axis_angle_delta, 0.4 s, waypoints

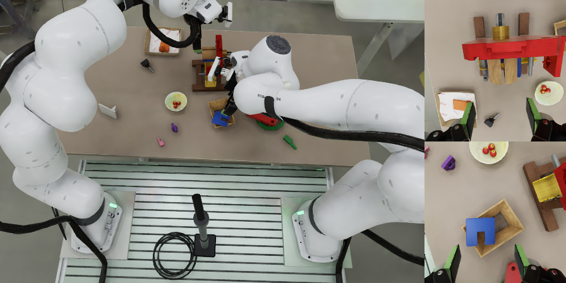R 338 -60 117, 1 33 -94, 96 -27 -8, 77. L 534 55 200, 2 -2 -100, -99 -10 -2, 76. Camera -204 -17 1076, 38 0 -92, 4 -100 1

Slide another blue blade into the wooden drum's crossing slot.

right position: -1.0 -0.1 -2.9; rotation: 0.19 0.98 0.02 10.7; gripper: 7.7
left position: -0.1 -0.2 -0.1; rotation: -0.61 0.77 -0.20 0.2; gripper: 7.5
